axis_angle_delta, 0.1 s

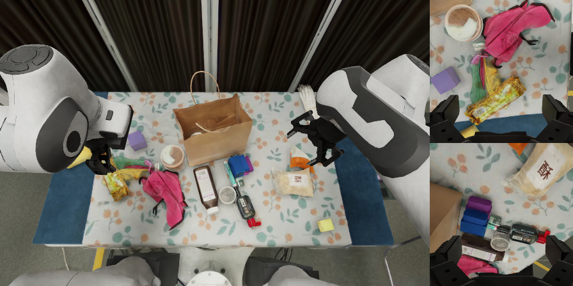R 378 -236 227, -13 38 -92, -81 -58 -12, 85. L 322 252 291, -4 0 -100, -100 2 4, 85. Camera 115 -19 878, 38 3 -92, 5 -100 -1

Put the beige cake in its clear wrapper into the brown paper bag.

right position: -3.4 -4.0 -5.5; rotation: 0.16 0.25 -0.95 24.2; gripper: 8.5
